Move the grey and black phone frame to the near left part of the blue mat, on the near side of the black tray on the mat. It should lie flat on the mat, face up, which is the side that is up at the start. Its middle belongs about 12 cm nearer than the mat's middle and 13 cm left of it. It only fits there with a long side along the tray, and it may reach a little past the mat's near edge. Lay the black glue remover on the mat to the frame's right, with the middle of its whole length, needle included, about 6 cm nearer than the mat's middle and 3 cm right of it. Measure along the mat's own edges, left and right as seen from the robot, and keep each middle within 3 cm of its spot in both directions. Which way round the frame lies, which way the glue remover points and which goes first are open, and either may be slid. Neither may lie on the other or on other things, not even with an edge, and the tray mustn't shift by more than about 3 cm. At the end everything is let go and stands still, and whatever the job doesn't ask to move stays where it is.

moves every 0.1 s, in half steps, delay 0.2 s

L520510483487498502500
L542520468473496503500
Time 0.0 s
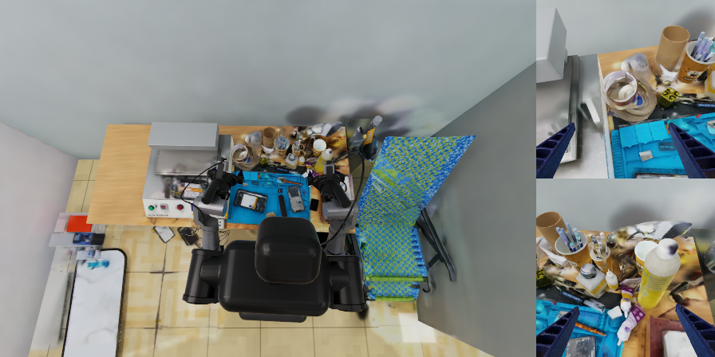C572 R557762348489557581599500513104e566759242 L449764350514557581598502481104e434760244

L578524452460496502500e510490573
L593532438451494504500e468468605
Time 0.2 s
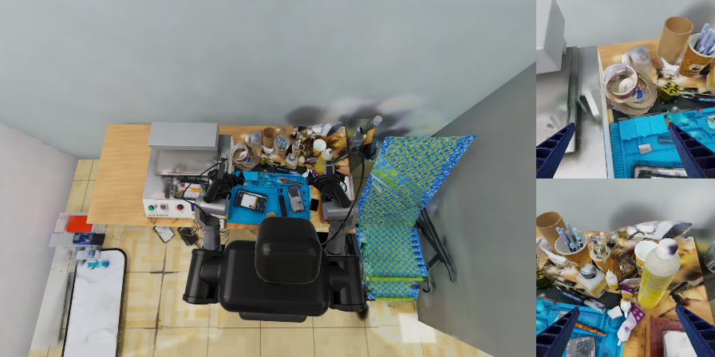C572 R557762348489557581599500513104e566759242 L453767347512565575599501483104e436759248

L597538434447494509500
L592540432445496510500
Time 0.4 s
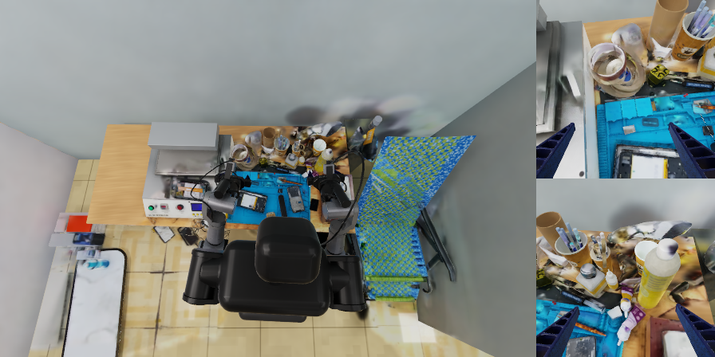C572 R557762348489557581599500513104e566759242 L462770340510578562599498487104e432756258

L582556415433490515500e432318694
L578564403423484520500e516348665
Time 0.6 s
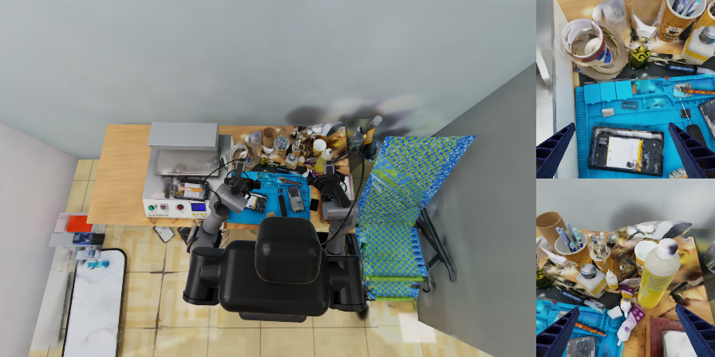C572 R557762348489557581599500513104e566759242 L474772336513585552599494485104e424746272

L566554417432482522500e568398617
L564534447450488517500
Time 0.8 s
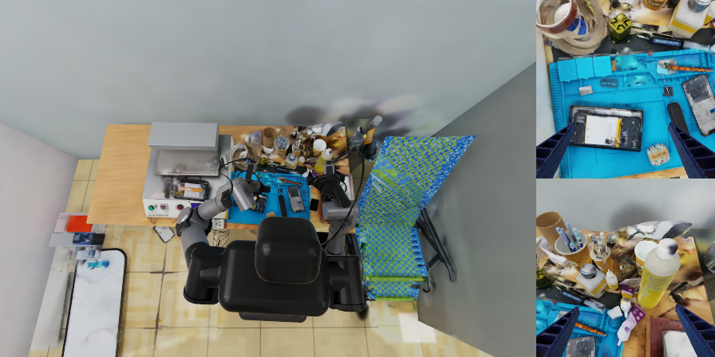C572 R557762348489557581599500513104e566759242 L483779324508596527599495490104e423734286

L539520471473496506500
L508506494493498502500
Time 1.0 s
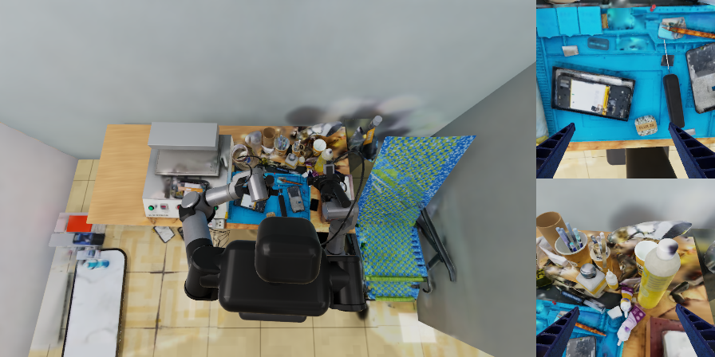C572 R557762348489557581599500513104e566759242 L490783318501600508600500495104e430728294

L496502502
hold
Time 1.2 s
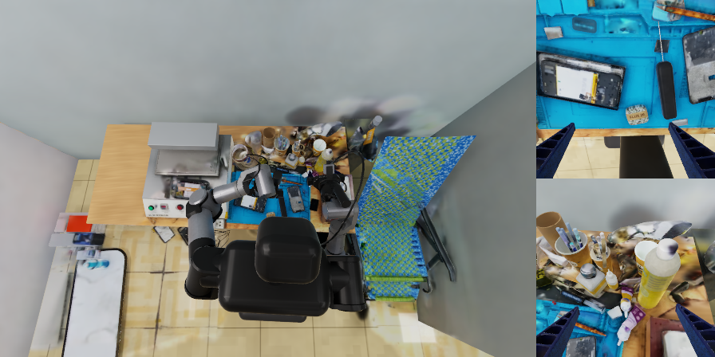C572 R557762348489557581599500513104e566759242 L492783317500600505600500495104e433727295

hold
L513518501500496500478
L527536500499492501478
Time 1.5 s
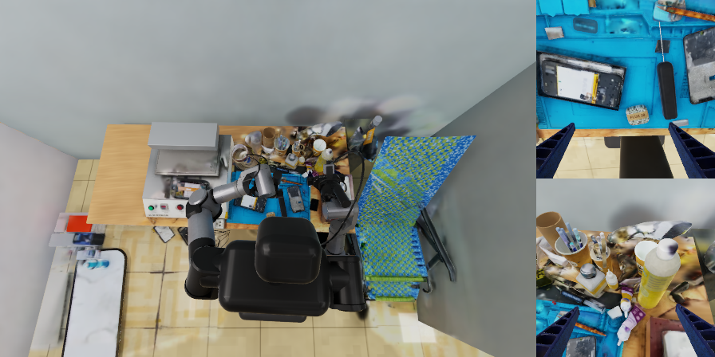C572 R557762348489557581599500513104e566759242 L491783317500600505600500495104e433728295

L549562496494488500466
L561578498494482500477e548502506
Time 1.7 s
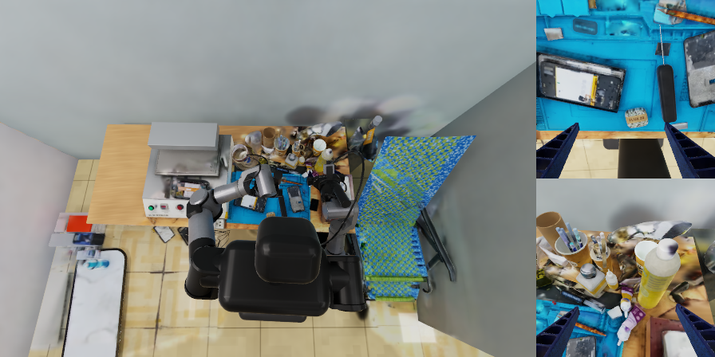C572 R557762348489557581599500513104e566759242 L494787318500600505600501498084e436729295

L565586496494480500488e557498505
L563586505496482502500
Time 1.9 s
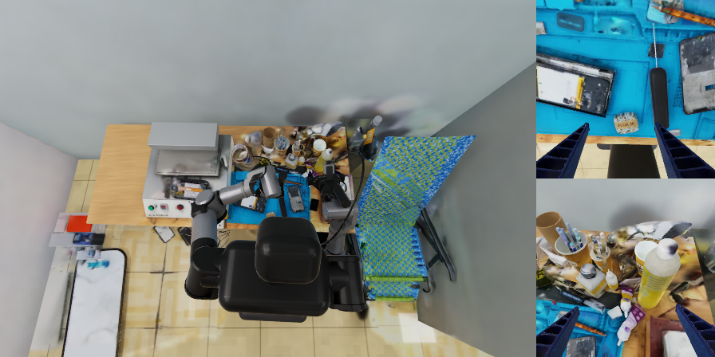C572 R557762348489557581599500513104e566759242 L501795317500600503600500505063e441730295

L555574501496486502500
L545562500496488502500
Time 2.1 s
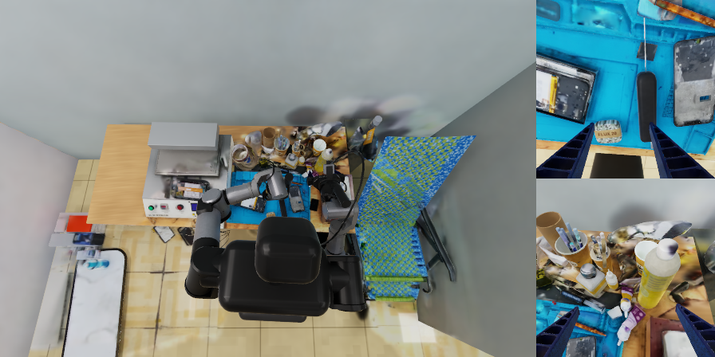C572 R557762348489557581599500513104e566759242 L508803318500600501599500511062e448730295

L524532503499492501500
L504510501e507492504
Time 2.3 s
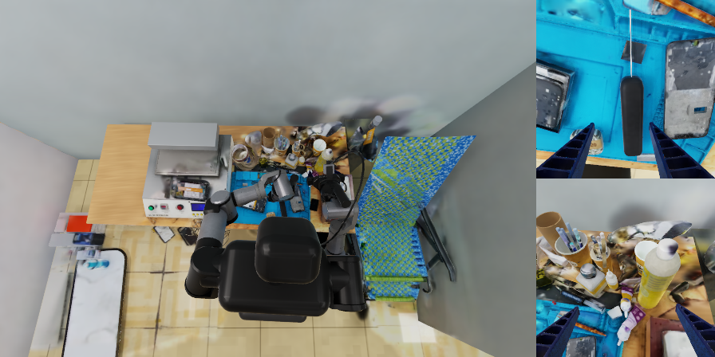C572 R557762348489557581599500513104e566759242 L513810317500600500599500516062e453732294

Le496492507
hold
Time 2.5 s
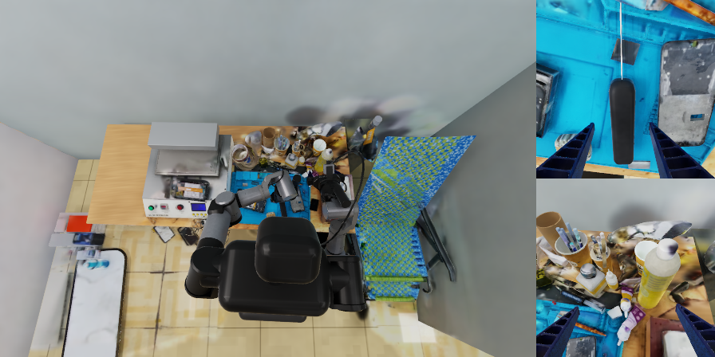C572 R557762348489557581599500513104e566759242 L514811317499600499598501517062e455732293

hold
hold
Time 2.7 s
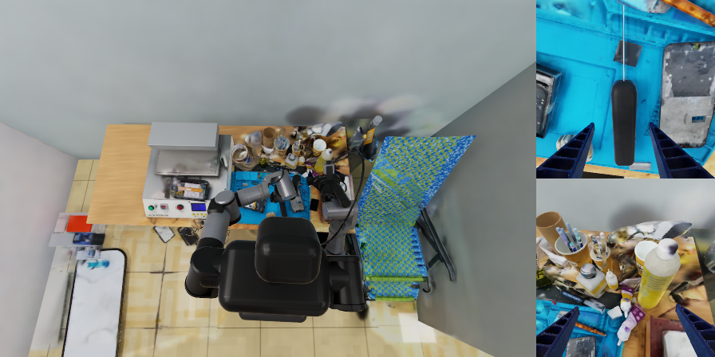C572 R557762348489557581599500513104e566759242 L513811317499600500598501517062e455731294

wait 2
L504514498
L507528498
L503534497
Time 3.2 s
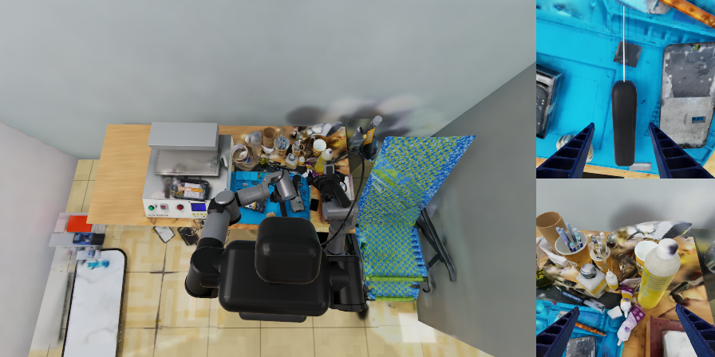C572 R557762348489557581599500513104e566759242 L514812318499600500599501517062e456731294

L497532497
L497524497
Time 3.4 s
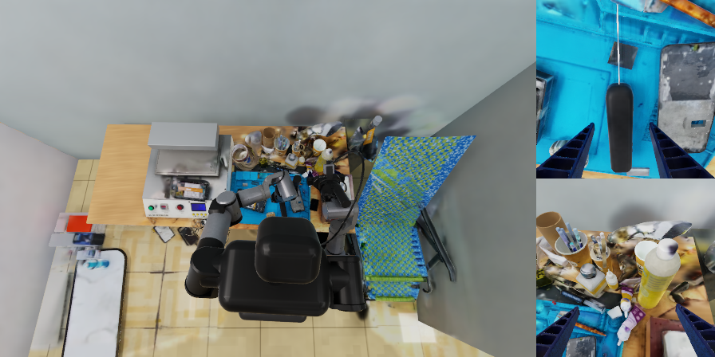C572 R557762348489557581599500513104e566759242 L514815318499600500599501517062e457732293

L499520499e500496503
L499512499500500500460e497494506
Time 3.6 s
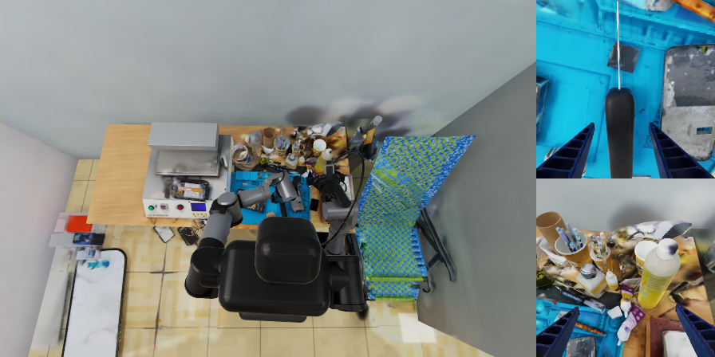C572 R557762348489557581599500513104e566759242 L514817318499600500599501517062e457732293

L496504502501500501460
L499500501500500500472
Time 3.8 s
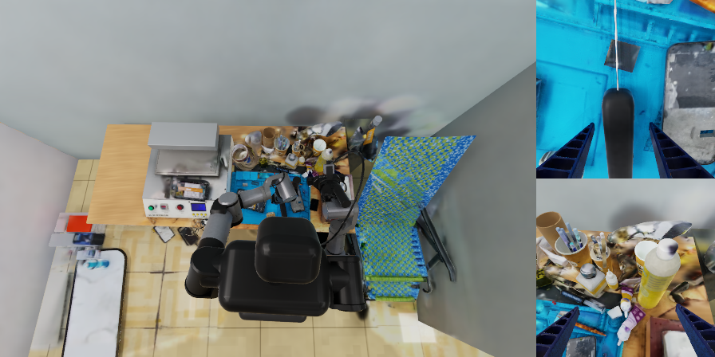C572 R557762348489557581599500513104e566759242 L514819317499600500599501517048e458732293

L501500499501500499491
L500500500501500499491
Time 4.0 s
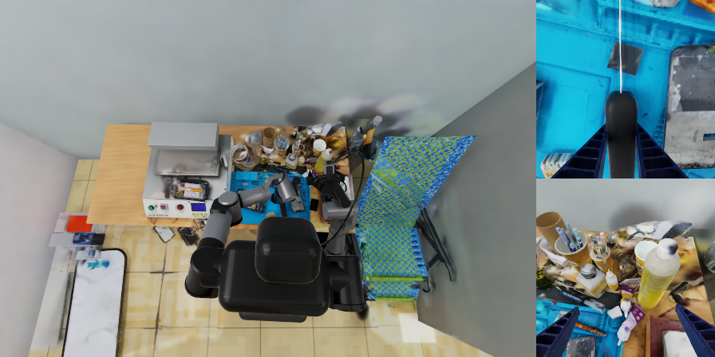C572 R557762348489557581599500513104e566759242 L514819317499600500599501517030e457732293

L500500500500500500491
L500492500
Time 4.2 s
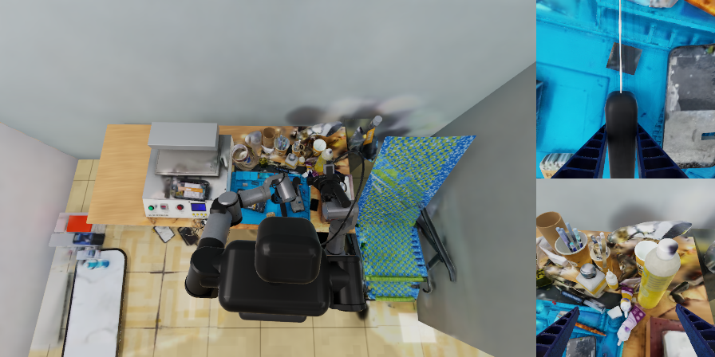C572 R557762348489557581599500513104e566759242 L514819317500600501599500517030e457732293

L501484499
L503470500
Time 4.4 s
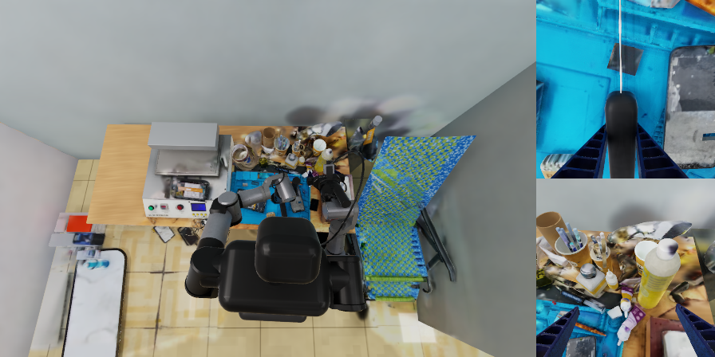C572 R557762348489557581599500513104e566759242 L514819317499600500599501517030e457732293

L501460501
L502472504
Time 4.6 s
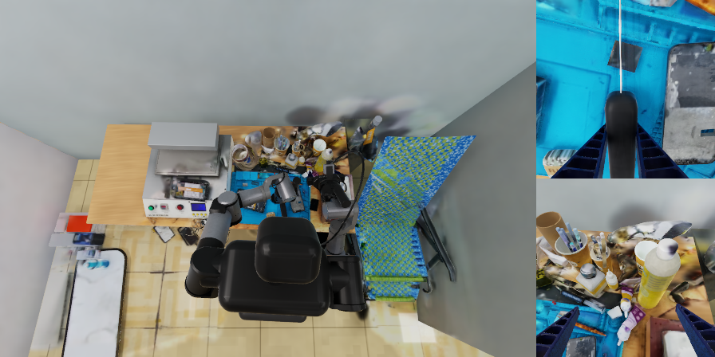C572 R557762348489557581599500513104e566759242 L514816317499600500598501517030e456731294

L501490501
hold
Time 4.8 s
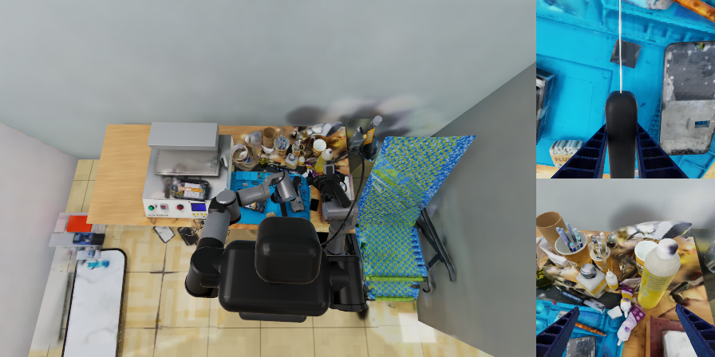C572 R557762348489557581599500513104e566759242 L514813317499600500599501517030e456730294

hold
hold
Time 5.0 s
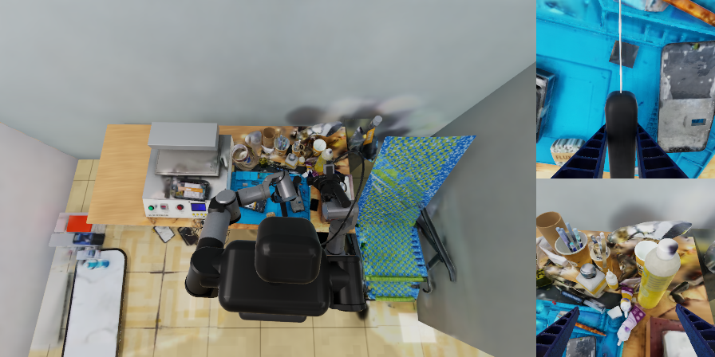C572 R557762348489557581599500513104e566759242 L514813317499600500599500517030e456730294

hold
L482498478500490500490
L465496458500480500490
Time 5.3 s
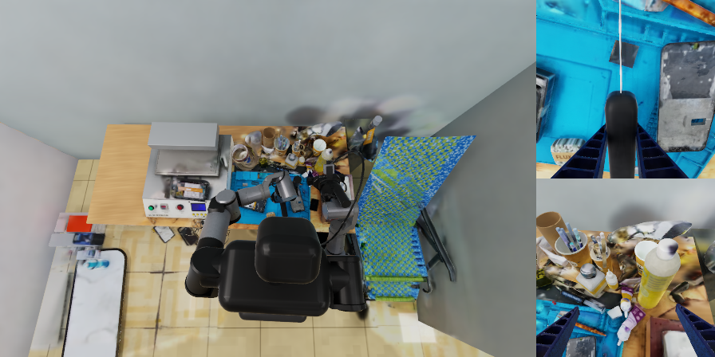C572 R557762348489557581599500513104e566759242 L514813317499600500599500517030e455730294

L467516459499482499490
L478534467499488499490
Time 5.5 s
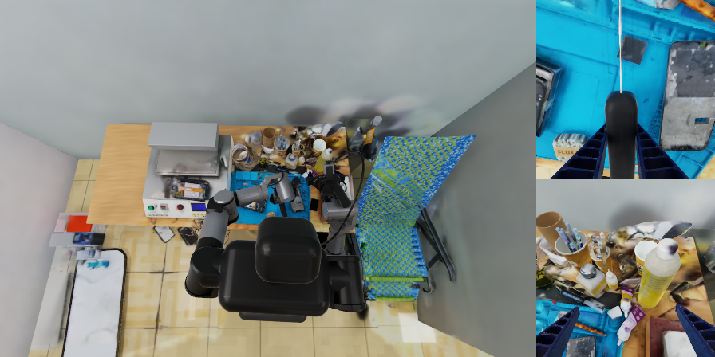C572 R557762348489557581599500513104e566759242 L510812314499600501597501526030e451732294

L489536482
L498528493
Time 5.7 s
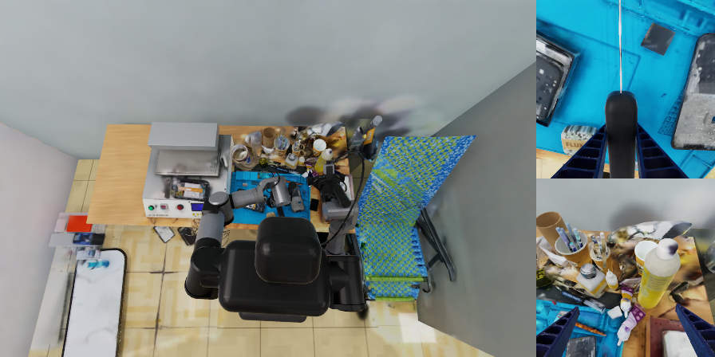C572 R557762348489557581599500513104e566759242 L508816310499600500595501530030e447734292

L501514501
L500506497
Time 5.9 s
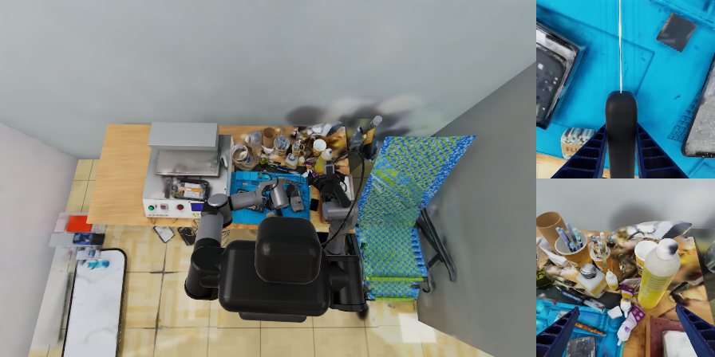C572 R557762348489557581599500513104e566759242 L507818310500600500595500531030e447735291

hold
hold
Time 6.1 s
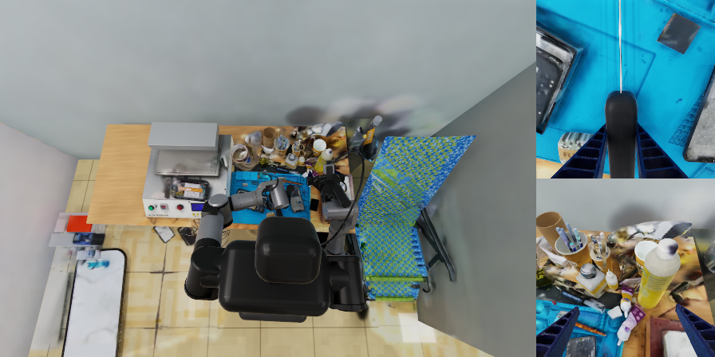C572 R557762348489557581599500513104e566759242 L507819310499600500595501531030e447736291

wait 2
L501500501500500500520
L501500501500500500520
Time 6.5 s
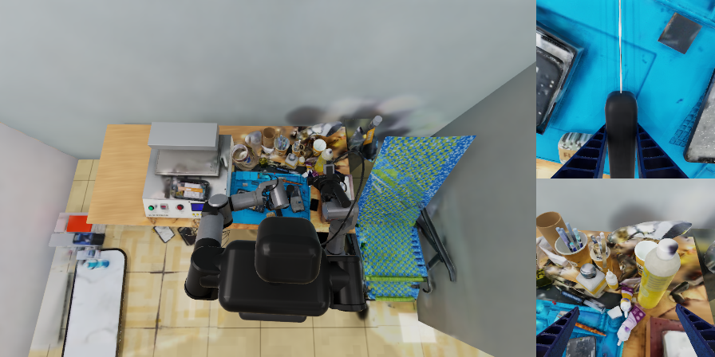C572 R557762348489557581599500513104e566759242 L507819310499600500595501531030e447736291

L500500500500500500514
hold
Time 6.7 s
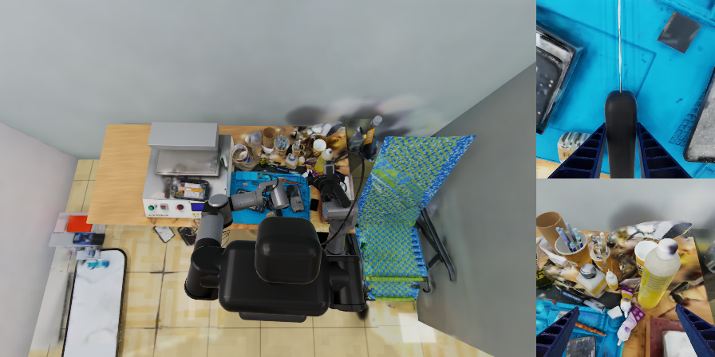C572 R557762348489557581599500513104e566759242 L508819309499600500595501531047e447736291

hold
hold
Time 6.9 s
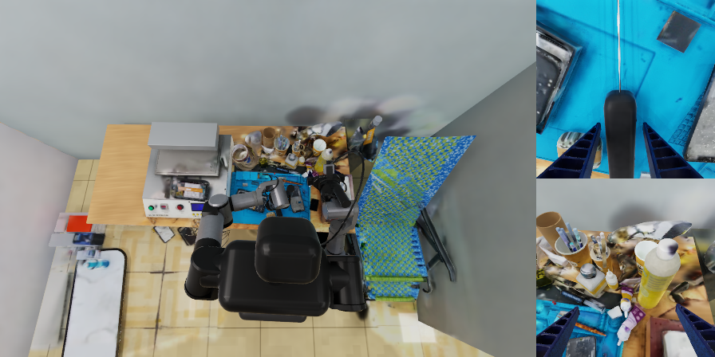C572 R557762348489557581599500513104e566759242 L508819309499600500595501531048e447736291

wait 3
R497508495487500496495 L500474500
R492518488474498496495 L500448500
R486524485460496494493e546472587 L482418514507506498500
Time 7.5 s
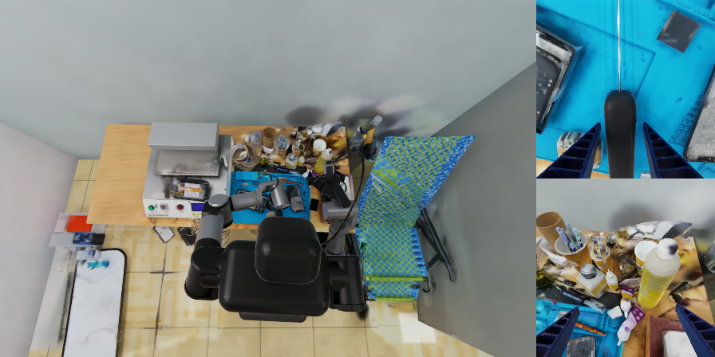C572 R558763347490560579599500513102e566759245 L507818309499600499595501531048e447735292

R483534480449496492495e574450606 L462404522513510501500
R479546473446492489492 L433416536520514502500
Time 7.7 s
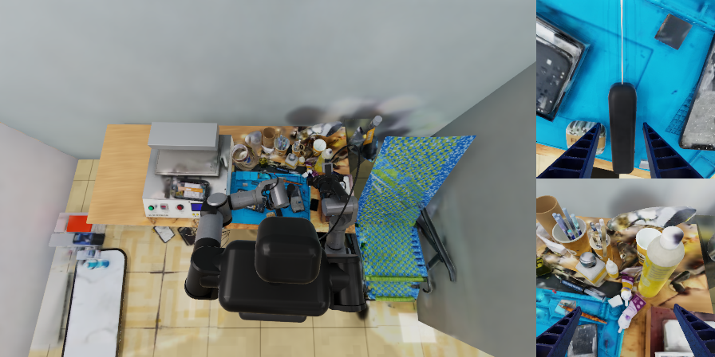C572 R556766344490571569599501514098e570756253 L506810310499600501596501529048e443733293

R474560463444492488495 L419432540526520501500
R477580450460494485495e563440543 L403440545527520503500e398444506
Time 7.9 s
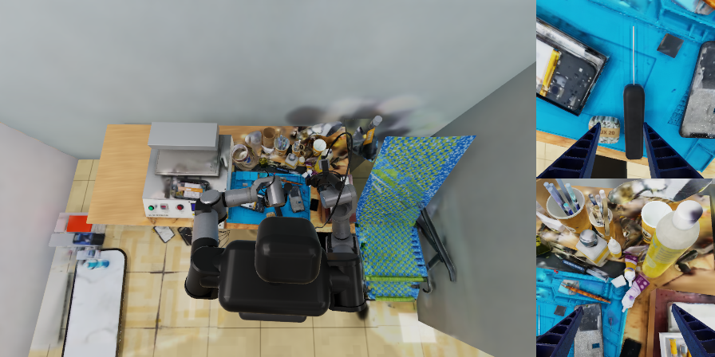C572 R552770342489584554599503516093e581748263 L499801314499600508597499525048e436729295

R464590447475494491500 L409440539526520501500e401438497
R454600437491494498500 L406440542527520503500
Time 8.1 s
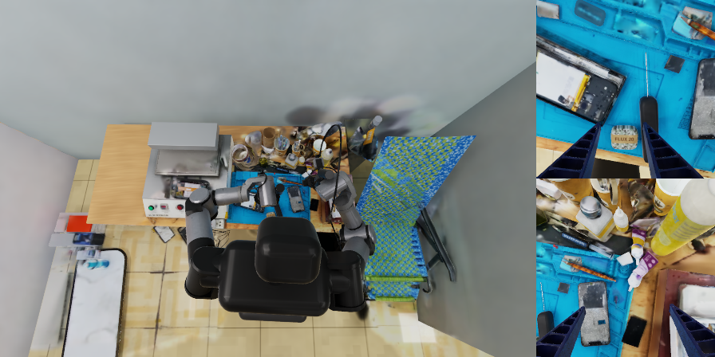C572 R551778337493591540599500517090e588742268 L489795319498598518598498518048e426723296

R455598439504496501500 L407442541527520503500
R452598430510496504500e517528421 L409442539527520503500
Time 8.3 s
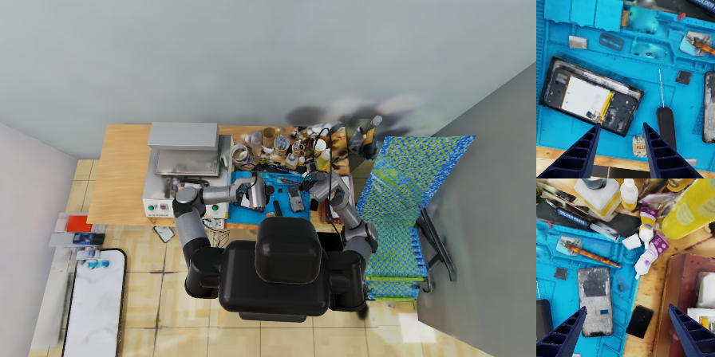C572 R546788332494593537598499519088e588744264 L479789323499596527599498511048e416717294

R452596433512496505500e514522418 L409442539527520503500
R460584440509494502500 L413446538524518503500
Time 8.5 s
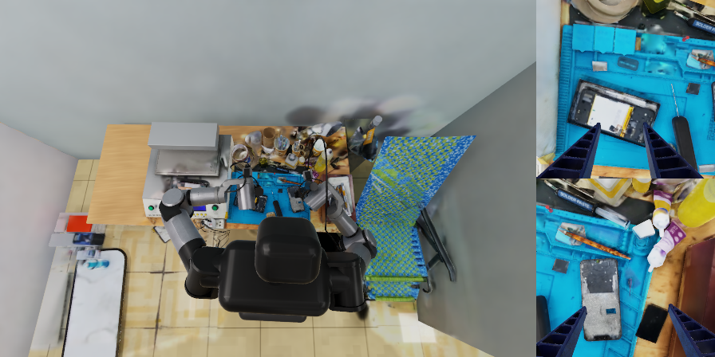C572 R541798326492591541598500519088e589748256 L469782328500593537600499503048e406711290

R464572447509496502500 L417450536523516502500
R480540471 L454472518513508501500
